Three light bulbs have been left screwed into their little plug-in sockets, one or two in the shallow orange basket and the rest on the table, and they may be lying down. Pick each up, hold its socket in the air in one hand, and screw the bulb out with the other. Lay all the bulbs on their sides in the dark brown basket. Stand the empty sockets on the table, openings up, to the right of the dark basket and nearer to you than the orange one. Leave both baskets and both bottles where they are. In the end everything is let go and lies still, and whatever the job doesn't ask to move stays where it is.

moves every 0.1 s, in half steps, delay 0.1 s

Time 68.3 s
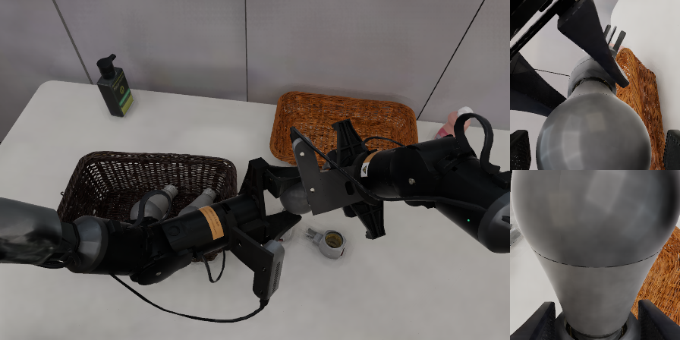C556 R533627330477584549470446579045 L521623322584524548493594466074

hold
hold
hold
L500498500502500498477
L500498500502500498477
L500498500502500498489
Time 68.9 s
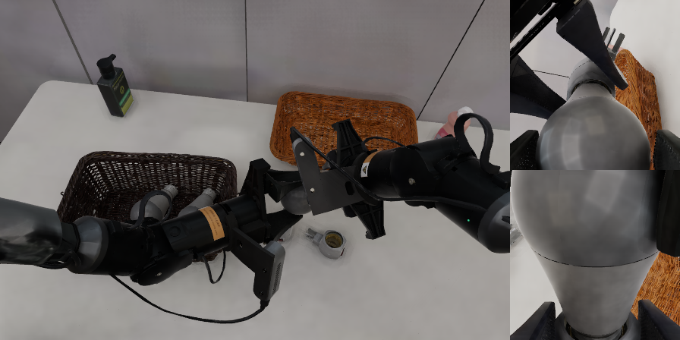C556 R533627330477584548470447579045 L521623322585524548493594466060

L498502500500500500494
L498502500500500500494
L498502500500500500494
L498502500460490477504
L498500500421480455500
L498500500390472437500
L498500500379470431500
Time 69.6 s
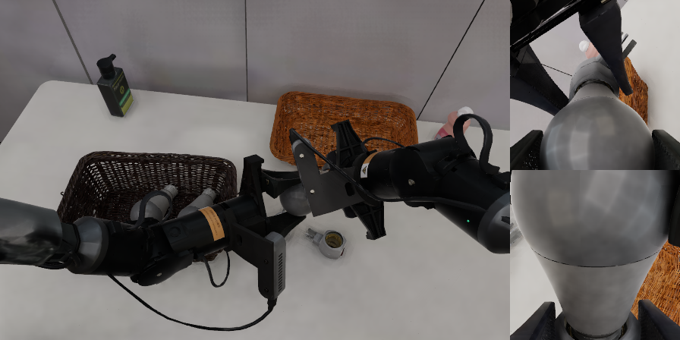C556 R533627330477585548468447578045 L521623322585524548508583445058

R503500504 L496500501374468427500
R505500503 L496500501372468427500
R513502508499504504490 L496498503372468426500
R522504515499506506490 L494498503377468429500
R522504515499508506490 L494498503414476450500
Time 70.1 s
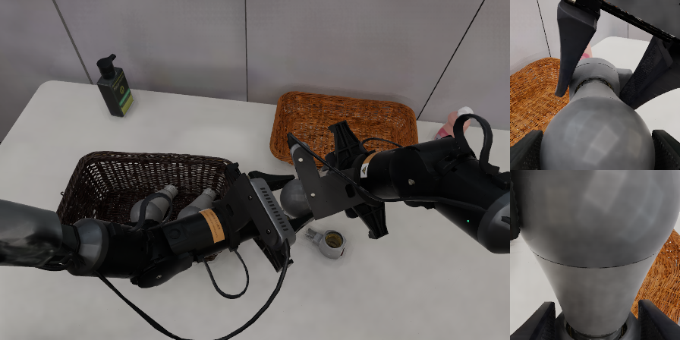C556 R533627330477584548464446576045 L521623321585523547548502412058

R525506517499510506490 L493500505430480460500
R527508518499510504490 L491502505439482466500
R531510520498508502490 L490504503439484468500
R533510521500508500490 L490506503441484470500
R531508520 L490506503454488476500
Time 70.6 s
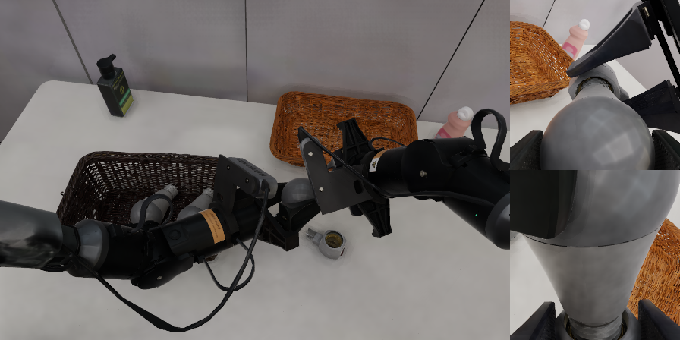C556 R535628331474584547469446578045 L521622322585522548551445434058

R535508521 L490506501441486470500
R540508525 L490504501426482462500
R533508521 L492506499443486472500
R514504514 L494502501469492484500
R501504508502494498490 L494498503489496495500
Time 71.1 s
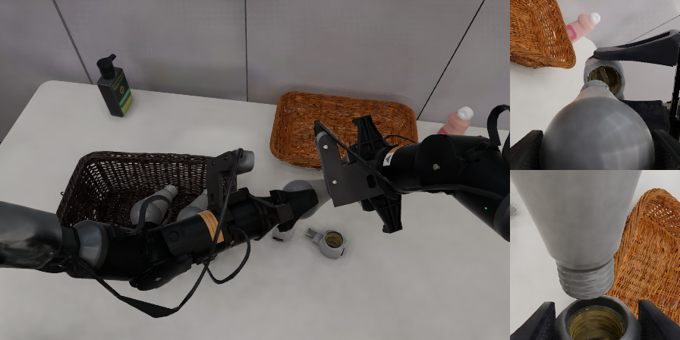C556 R540629334477584549473446580045 L520623321585523548543417463058

R499504506500494498490 L494496503
R499504506499494496490 L496496503
R501506504499494496490 L496496503
R500506502 L496498501
R502504500
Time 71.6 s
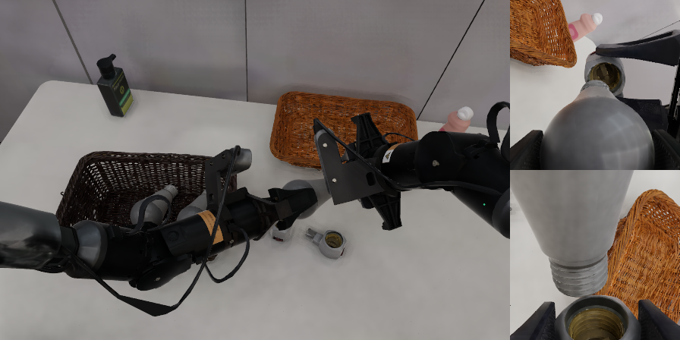C556 R540629335476584549471446579045 L520623322585523548542416466058

hold
hold
hold
hold
hold
R518508510500506500509 L479492493502498502509
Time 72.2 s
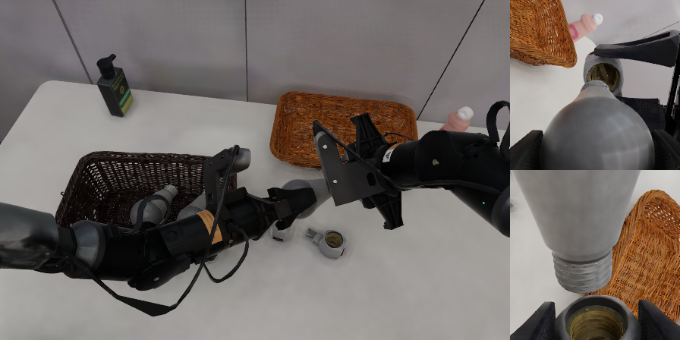C556 R540629335476584549470446578045 L520623321585523548542416467058

R533516519504512497500 L460486488505498503500
R553524533507522495500 L439494497510492513500
R565528541511530494500 L426508509515486522500
R560528536511528494500 L436514515516486524500
R563532533514528496500 L441520525514484526500
